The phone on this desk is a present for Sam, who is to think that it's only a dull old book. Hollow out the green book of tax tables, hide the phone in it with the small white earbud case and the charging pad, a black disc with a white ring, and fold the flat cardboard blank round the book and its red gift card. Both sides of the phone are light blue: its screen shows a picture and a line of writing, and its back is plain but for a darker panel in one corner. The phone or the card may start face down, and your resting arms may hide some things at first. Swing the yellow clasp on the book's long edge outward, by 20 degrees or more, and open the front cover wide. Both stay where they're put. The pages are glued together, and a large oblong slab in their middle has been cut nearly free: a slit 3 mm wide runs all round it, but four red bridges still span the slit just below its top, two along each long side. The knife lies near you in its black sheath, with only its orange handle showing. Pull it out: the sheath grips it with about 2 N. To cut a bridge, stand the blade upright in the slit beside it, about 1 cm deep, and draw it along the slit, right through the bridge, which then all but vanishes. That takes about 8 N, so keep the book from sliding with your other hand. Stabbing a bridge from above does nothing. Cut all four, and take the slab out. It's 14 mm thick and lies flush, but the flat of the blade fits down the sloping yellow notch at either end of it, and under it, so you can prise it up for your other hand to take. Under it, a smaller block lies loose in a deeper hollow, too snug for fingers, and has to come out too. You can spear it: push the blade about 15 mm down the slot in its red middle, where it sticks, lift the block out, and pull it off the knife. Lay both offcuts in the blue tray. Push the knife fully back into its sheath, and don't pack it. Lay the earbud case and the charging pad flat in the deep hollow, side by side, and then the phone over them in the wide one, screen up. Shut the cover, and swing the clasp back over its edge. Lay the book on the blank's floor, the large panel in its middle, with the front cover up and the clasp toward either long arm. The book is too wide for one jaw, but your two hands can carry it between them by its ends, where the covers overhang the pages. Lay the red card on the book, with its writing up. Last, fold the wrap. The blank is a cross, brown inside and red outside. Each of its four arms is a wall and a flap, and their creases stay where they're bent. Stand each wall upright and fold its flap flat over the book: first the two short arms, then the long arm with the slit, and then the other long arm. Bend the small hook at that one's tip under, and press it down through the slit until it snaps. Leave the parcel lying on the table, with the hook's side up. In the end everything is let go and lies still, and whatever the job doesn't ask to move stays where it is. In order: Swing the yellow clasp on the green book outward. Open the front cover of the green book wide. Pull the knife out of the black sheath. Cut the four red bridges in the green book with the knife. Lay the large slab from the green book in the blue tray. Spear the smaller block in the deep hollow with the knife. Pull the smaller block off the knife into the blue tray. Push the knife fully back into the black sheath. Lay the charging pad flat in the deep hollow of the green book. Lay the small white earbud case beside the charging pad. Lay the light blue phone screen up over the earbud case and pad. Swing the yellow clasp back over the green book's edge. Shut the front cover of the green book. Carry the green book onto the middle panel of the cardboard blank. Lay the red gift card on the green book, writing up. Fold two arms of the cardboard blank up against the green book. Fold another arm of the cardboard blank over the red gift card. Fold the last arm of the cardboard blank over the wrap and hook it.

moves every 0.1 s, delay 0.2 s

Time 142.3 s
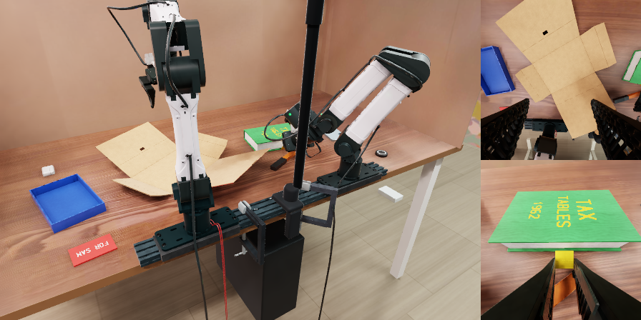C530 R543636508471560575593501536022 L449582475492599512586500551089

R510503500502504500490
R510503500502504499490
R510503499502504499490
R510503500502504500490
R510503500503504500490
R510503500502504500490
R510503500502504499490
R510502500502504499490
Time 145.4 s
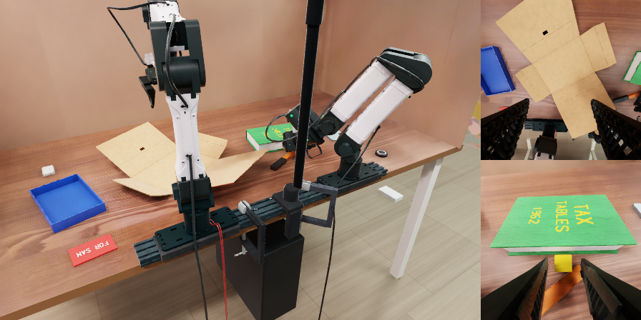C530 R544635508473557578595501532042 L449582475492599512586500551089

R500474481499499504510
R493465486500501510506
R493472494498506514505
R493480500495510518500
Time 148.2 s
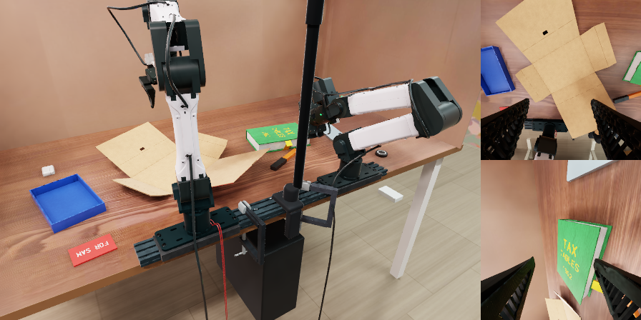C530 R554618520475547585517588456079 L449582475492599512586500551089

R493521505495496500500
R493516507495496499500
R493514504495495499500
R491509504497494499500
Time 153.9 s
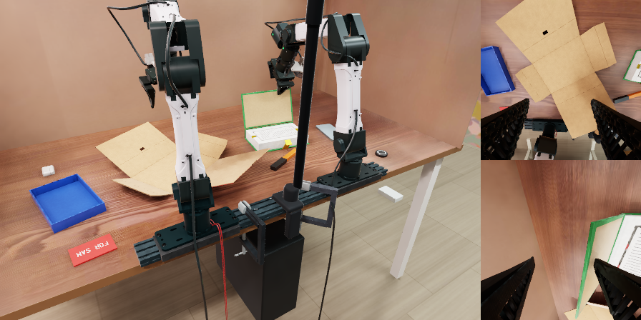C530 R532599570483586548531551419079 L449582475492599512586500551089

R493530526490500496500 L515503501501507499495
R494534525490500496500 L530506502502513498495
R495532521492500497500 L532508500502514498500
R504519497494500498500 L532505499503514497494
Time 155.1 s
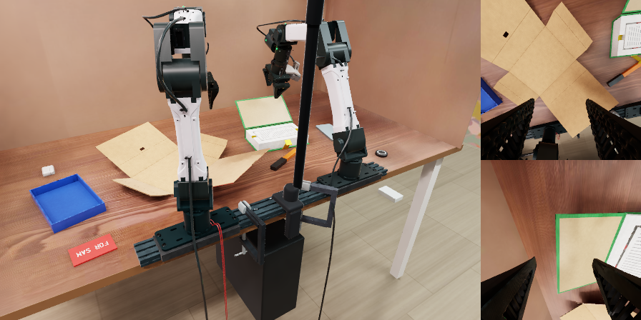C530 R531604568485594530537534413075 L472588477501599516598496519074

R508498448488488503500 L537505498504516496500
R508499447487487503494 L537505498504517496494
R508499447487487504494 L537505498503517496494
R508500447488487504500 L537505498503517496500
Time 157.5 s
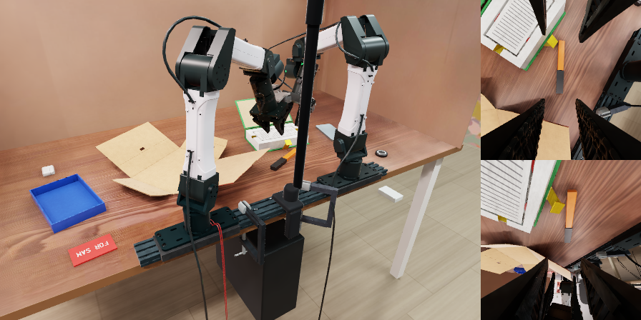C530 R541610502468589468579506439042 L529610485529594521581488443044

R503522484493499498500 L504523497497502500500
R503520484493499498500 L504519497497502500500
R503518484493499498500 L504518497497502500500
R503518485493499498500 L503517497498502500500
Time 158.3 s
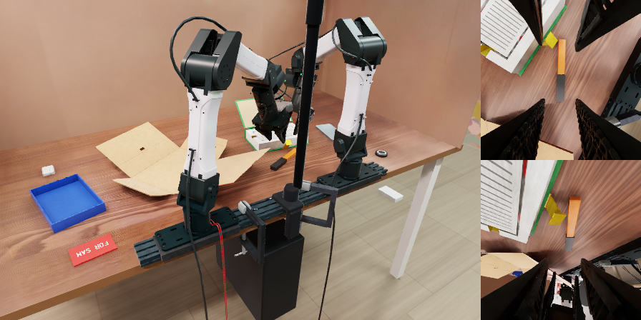C530 R541618502468589468579506439042 L531618487528594520581488442044

R503509485494499498500 L501510495
R503509485494499498500 L501509495
R503509485494499498500 L501509495
R503509485494499498500 L501509495
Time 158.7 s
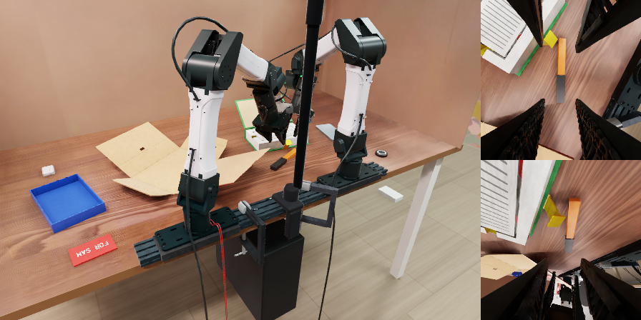C530 R541619502468589467579506439042 L531619487528594520581488442044

R503509485494499498500 L501509495
R503509485494499498500 L501508496
R503506488495499498500 L501504497
R502503493496499499500 L501502499
R501502497
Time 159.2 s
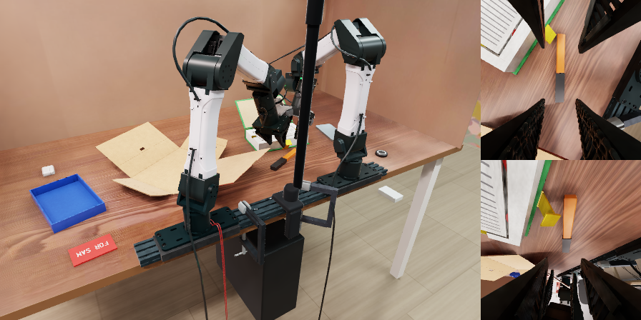C530 R541620499470588464580503440042 L531621486528594517580487441044

R500501497
R501500498
R501500498
R501500498
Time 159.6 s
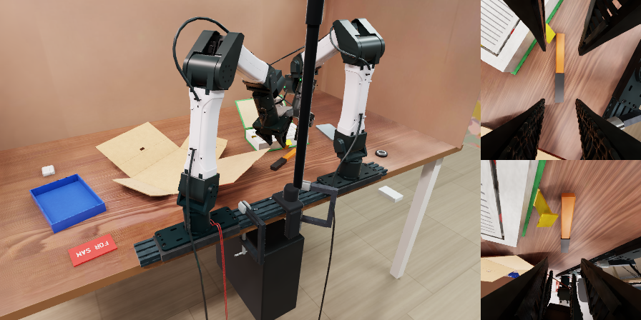C530 R541621499470588463580503440042 L531621486529594517580487441044

R501500498
R501500498
R501500498
R501500498
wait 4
R499515496500504500494
R498527493500507500494
R499531490499510499500
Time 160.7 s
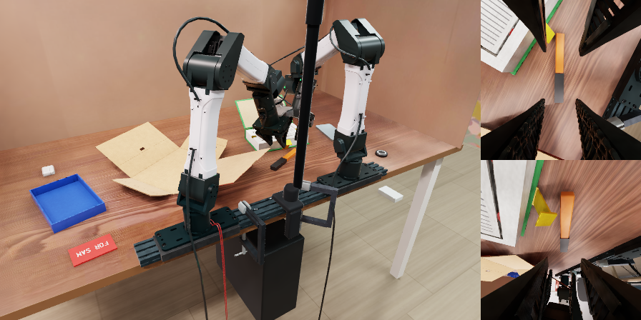C530 R541622498469588463580502440039 L531621486529594517580487441044

R498525491498510498500
R498519493498508498500
R497516496498506499500
R498514497499505499500
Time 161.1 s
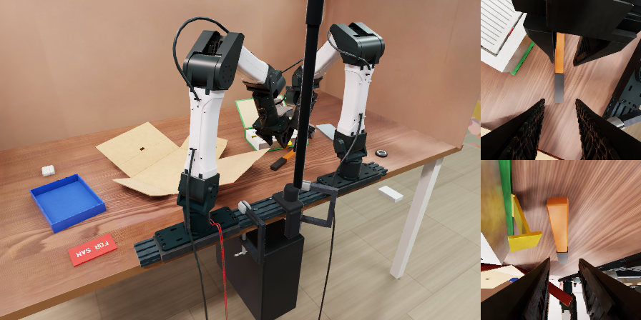C530 R541632495467588465576502435037 L531621486529594517580487441044

R498512498499504499500
R498507499499503499500
R498506500
R498507501
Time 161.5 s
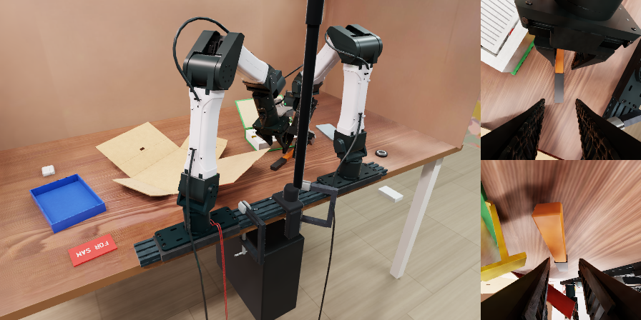C530 R541636494467587464574501433037 L531621486529594517580487441044

R498508500
R498509499
R498508501
R498506503
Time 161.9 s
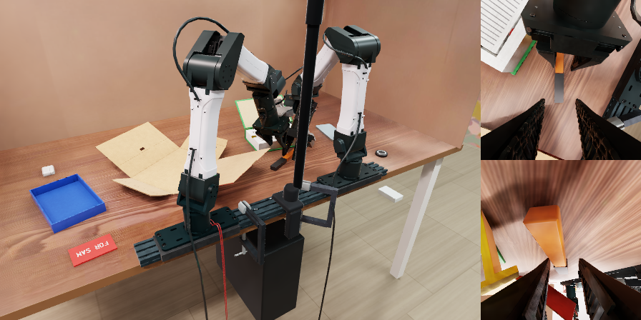C530 R541638493466587464574500432036 L531621486529594517580487441044

R498504505
R498503506503502500500
R498503506503502500500
R497503506503502500500
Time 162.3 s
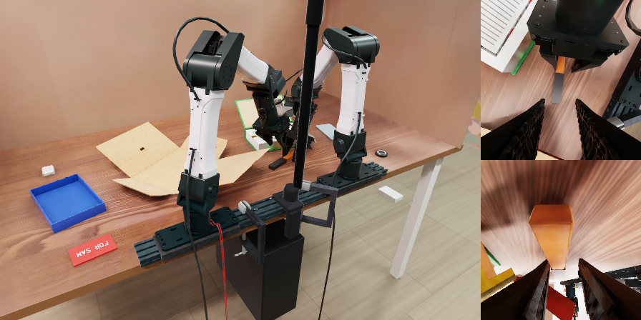C530 R541639493467587463574499432036 L531621486529594517580487441044

R497502507503501500500
R498502507503501500500
R498502507503501500500
R498502507503501499463 L500499500
R498502507503501499463 L500499499500499500500
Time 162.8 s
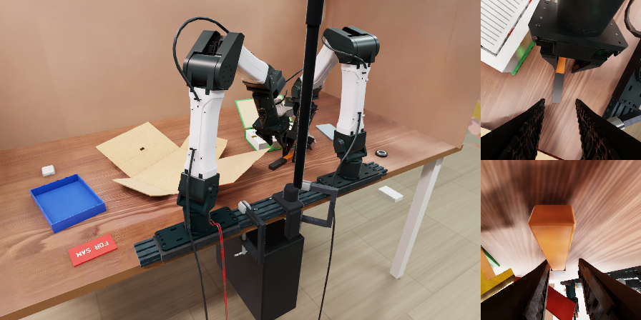C530 R541639493466586463573500432027 L531621486529594517580487441044

R500502505502501498482 L502504504503505499500
R500502504502501498482 L505508509506512498500
R504501503501508499482 L506512512507518498500
R509500502501515499490 L505513512507520498500
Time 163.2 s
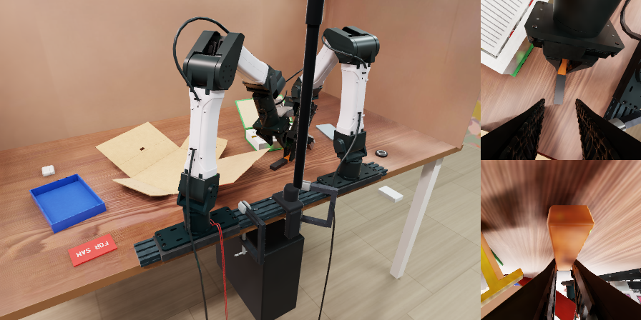C530 R540639493465587464573501432018 L533622487531593520577488437044

R512499501500520500490 L505513512507520498500
R516498500499523499490 L503512512507520497500
R511498502499518499490 L502518506505515498500
R506498503500512499490 L501521499503510498500
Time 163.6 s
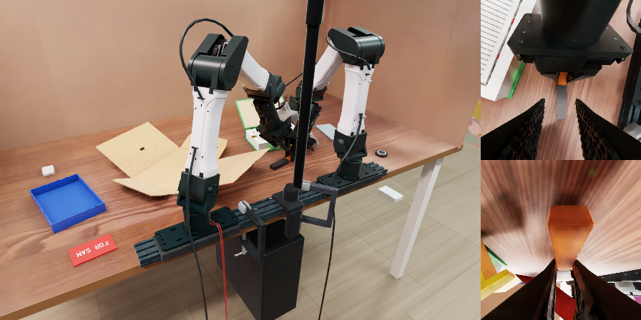C530 R543639493459586469563502423019 L536627491537591520562491422044

R501498505501507500490 L500523495501506499500
R501498505501505500490 L500518495500504500500
R501498505501504500490 L499514497
R501498505501504500490 L498510498
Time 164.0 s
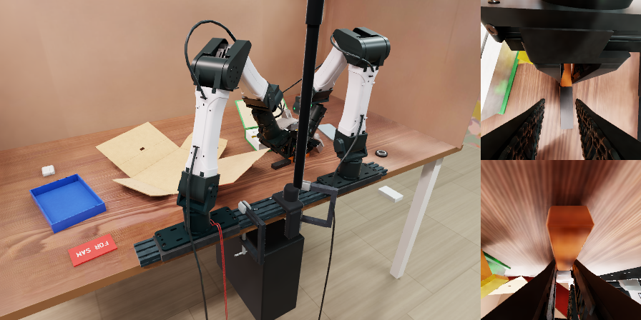C530 R544639492458586471558501419019 L537634490540590519555493417044

R501498505502504500490 L498509498
R501498505502504500490 L498506499
R501498505501504500490 L499506499
R501498505502504500490 L499507499
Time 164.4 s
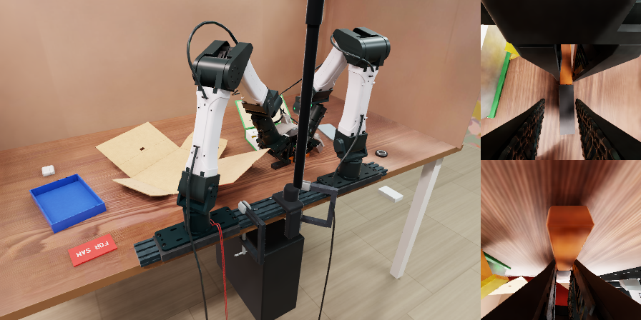C530 R544639492458586471558500418019 L536638489540590519554493416044

R501498505502504500490 L499508498
R501498505502504500490 L499509497
R501498505502504500490 L500505498
R501498505502504500490 L499504497
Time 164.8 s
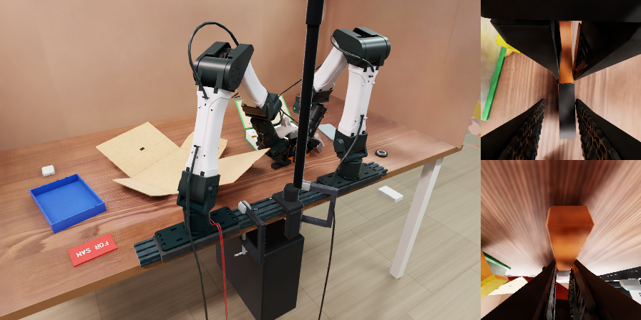C530 R544639492458586471558500418019 L536640489541589520554494416044

R501498505501503500490 L499504497
R500498505 L499504497
R500498505 L499504497
R500498505 L499504497
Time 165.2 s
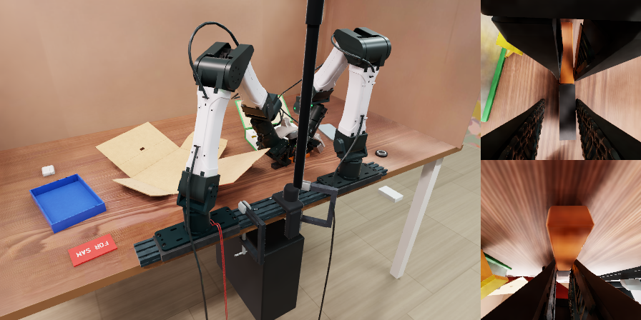C530 R544639492458586472556500417019 L536640489541589520554494416044

R500498505 L499504497
R500498505 L499504497
R500498505 L499504497
R500498505 L499504497
R500498505 L499504497
R499498504 L499504497
R499498504 L499504497
R499498503 L499504497
R499498504 L499504497
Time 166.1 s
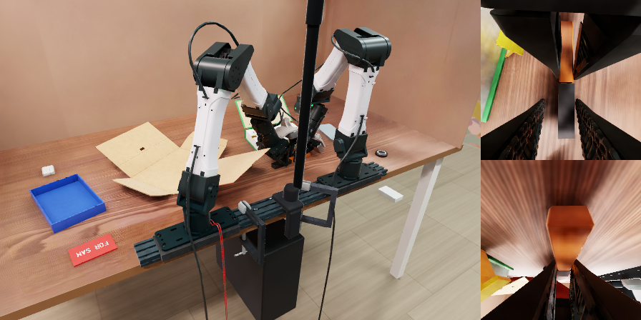C530 R544639493458586472555500416019 L536640489541589520554494416044

R499498503 L499504497
R499498503 L499504497
R499498503 L499504497
R499498503 L499504497
R499498503 L499504497
R499499503 L499504497
R499499503 L499504497
R499499503 L499504497
R499499502 L499504497
R499499502 L499504497
R499499502 L500504495498500500466
R499500502 L501504493498500500466
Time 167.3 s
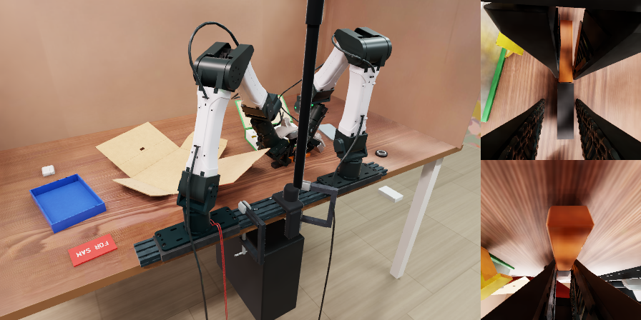C530 R544639493457586473555500416019 L536640489541589520554494416044

R500500501 L497508490497499502485
L492512487495498505489
R507500506502499499490 L488517484493498506489
R515501512503499497490 L486520481492498508489
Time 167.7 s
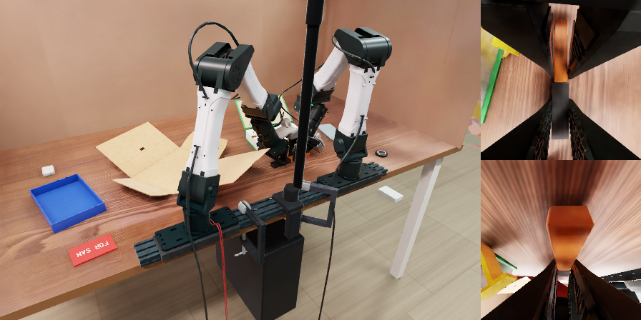C530 R544639494457587474554502416019 L537640489542589520554493416022

R522501517503498497490 L486520481492498508490
R525501521504497497490 L486520482492498508490
R524501522504496498490 L486520482492498508490
R521502520504495499490 L486520482492498508490
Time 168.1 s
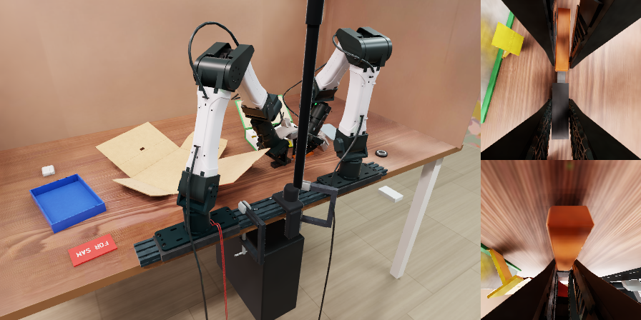C530 R550638497458587476551501414019 L537640489542589520554493416022

R518502518504494499490 L486520482492498508490
R516500513502494499490 L486520482492498507490
R513499509500495500490 L486520482492498507490
R511499508500495501490 L486520482492498508490
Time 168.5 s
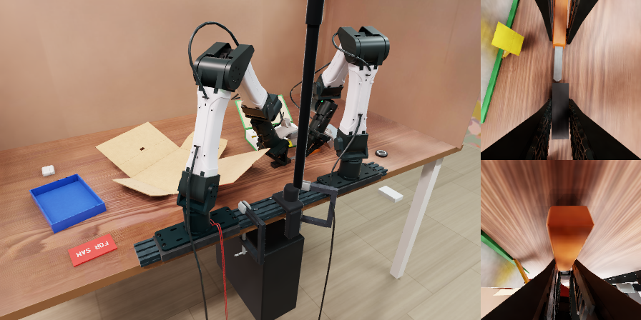C530 R555638502458588477552502414019 L537640489542589520554493416022

R510500507500496501490 L486520482492498508490
R509499506499496501490 L486520482492498508490
R509499506499496501490 L486520482492498508490
R508500507500496501490 L486520482492498507490
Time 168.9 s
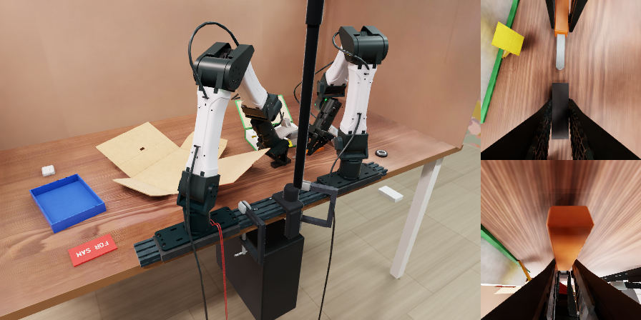C530 R559637503457587475552502415019 L537640489542589520554493416022

R506501506500497500490 L486520482492498507490
R503501504500497500490 L486520482492498508490
R502501503 L486520482492498508490
R502501503 L486520482492498508490
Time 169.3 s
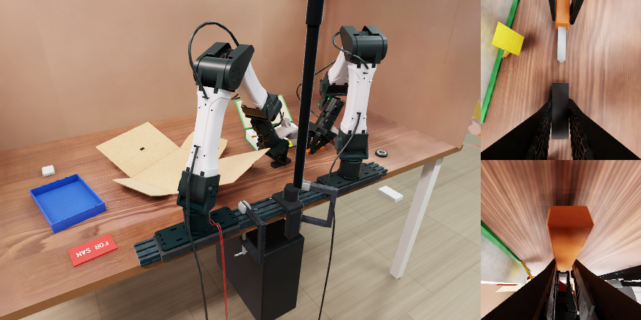C530 R560637504456586475553502415019 L537640489542589520554493416022

R502501503 L486520482492498508490
R502501503 L486520482492498508490
R502501503 L486520482492498507490
R502501502 L486520482492498507490
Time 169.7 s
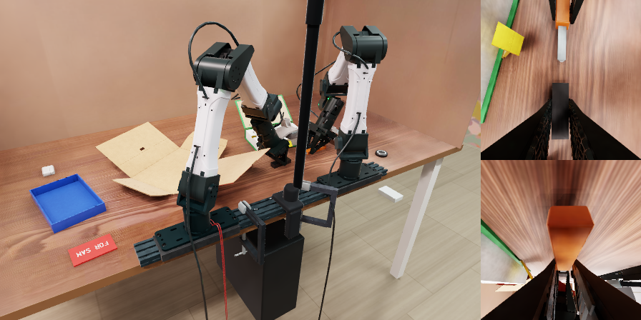C530 R560637504456586475554502416019 L537640489542589520554493416022

L486520482492498508490
L486520482492498508490
L486520482492498508490
L486520482492498508490
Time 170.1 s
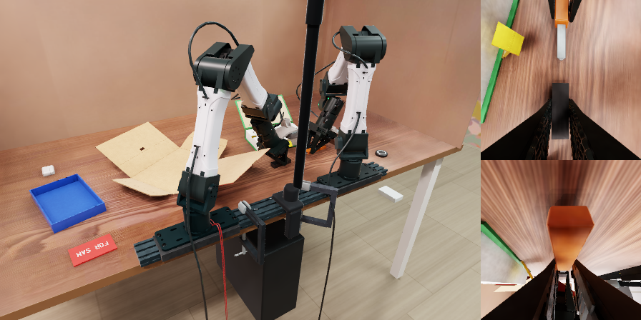C530 R561637504457586474555502416019 L537640489542589520554493416022

R500486500 L492512490496499504490
R500470500 L499505498499500501490
R500471504 L500504499500500500490
R498466511512496498490 L499504498499500501523
R497463510516492496490 L498505497499500501523
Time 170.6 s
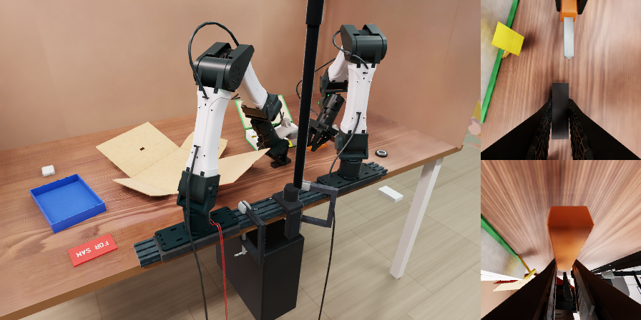C530 R561631503457586471555499416019 L537640489542589520554493416022

R498469508515492496490 L497505498499499502515
R497480508514492497490 L499493505499498503500
R497489504510492497490 L503480510500498503500
R497491503509493497490 L504467518501498502520
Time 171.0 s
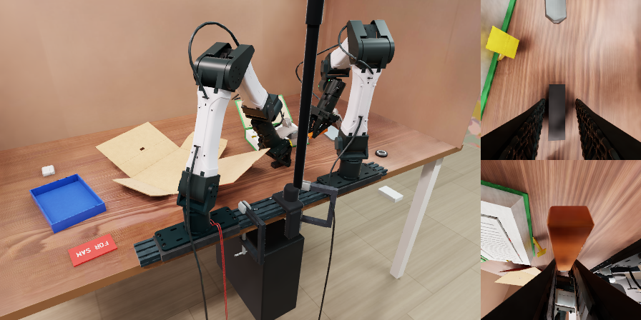C530 R561622506461590481559508420018 L538639488544588518552491415043

R496490504510493497490 L507454528504498500520
R497491504510494497490 L508445535507499498510
R496491505510494497490 L503444539509499497518
R497491506511494497490 L498446539509499496518
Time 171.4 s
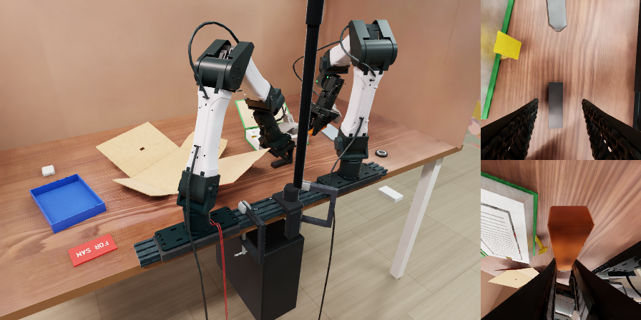C530 R560620506465592484564511424019 L539632489540591512553488416063

R496492506510494498490 L494451536509500495509
R496491507512493498490 L487457537510501491507
R496491507513491497490 L483463535511503488507
R495490508515490496490 L477469535513504485505
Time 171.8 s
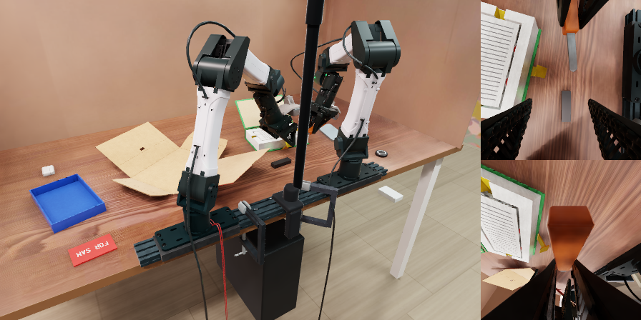C530 R560619507468594489568515428018 L538621498543589517553490416084

R496490508516490496490 L475470536516506482500
R496491508516490495490 L471476530516508480500
R496492507516490495490 L468483524515509479500
R497493505516489494490 L468483522516510478500
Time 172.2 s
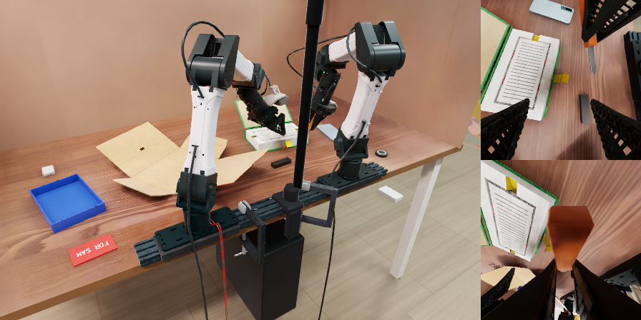C530 R559616509472596500575522437019 L528617509557578526550492414088

R498494504516489494490 L469485521516511478500
R498497502515489493490 L472490519514511479500
R499499501514489493490 L474492518514510480500
R499500500514489493490 L484503516512509482500
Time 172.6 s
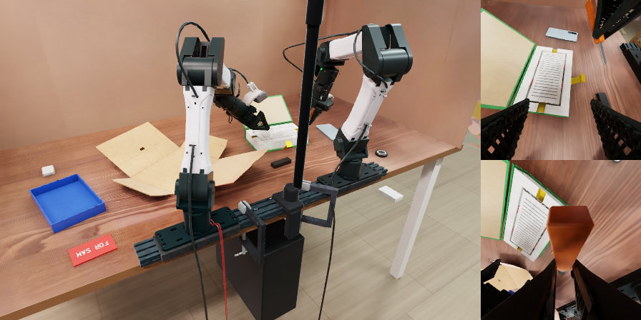C530 R558613512475596515582529450018 L516617517573560532544495410088

R499500501514489493490 L493512514511508485500
R499500500513490493490 L503524508506506490500
R500501500512491493490 L508529504502504495500
R501502499510492494490 L509527504500502497500
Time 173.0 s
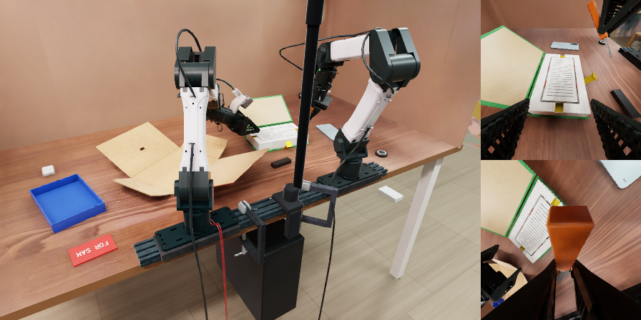C530 R557611514478593529589531465019 L513626523583544533537499407088

R500501500512491494490 L504522501498499500500
R499500501513490494490 L501523496493498502500
R499499501514489493490 L498532492489496505500
R499499502515490492490 L496541489486495506500
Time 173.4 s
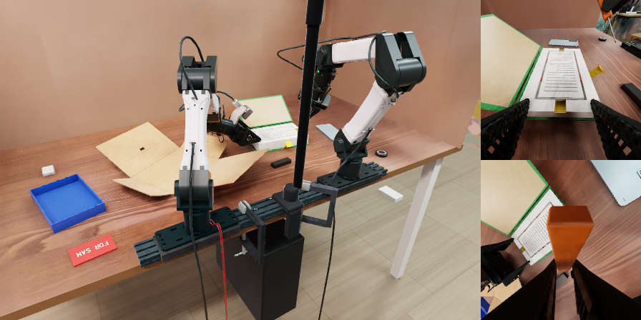C530 R556610516479590538592531476018 L514630524585542533536500407088

R499500502515489492490 L495551486484494508500
R500500502515490492490 L494560483481494509500
R500500502514490492490 L494559483481494509500
R500499502515489492490 L494559483481494509500
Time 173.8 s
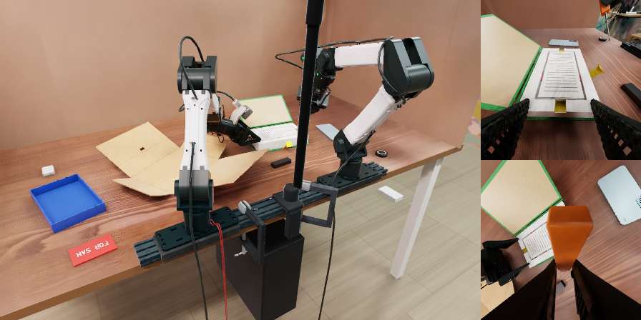C530 R555608518479584550595529490018 L514630524585542533536500407088

R499499502515489492490 L494559483481494509500
R499500501514489492490 L494558483481494509500
R499501501514490492490 L494559483481494509500
R499502501513490492490 L494559483481494509500
